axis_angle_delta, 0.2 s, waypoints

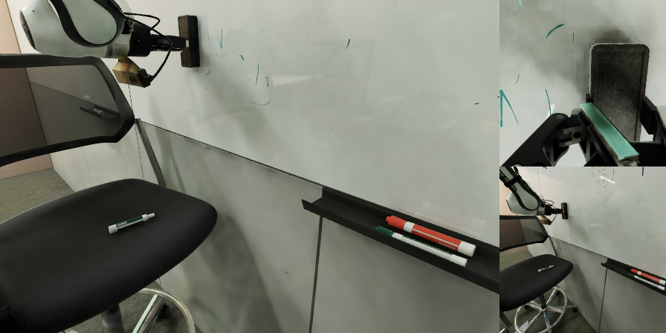R 761 247 316, 98 -18 -5, 18 98 2, 47. Camera 172 -368 301, 76 53 -37, 57 -82 0

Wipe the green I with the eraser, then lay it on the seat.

position: 1.2 1.1 0.6; rotation: -0.55 -0.55 -0.63 2.0; gripper: 0.7
